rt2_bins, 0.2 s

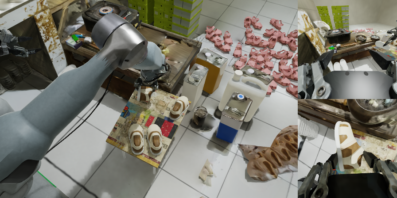R 612 -133 63, 20 26 -94, 50 -85 -13, 70. L 418 335 276, 93 -24 -28, -26 -97 -2, 101. Camera 5 -572 927, 52 35 -78, 56 -83 0

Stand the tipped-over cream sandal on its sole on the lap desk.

0 128 118 130 106 109 131 154 128 128 128 128 128 128 0
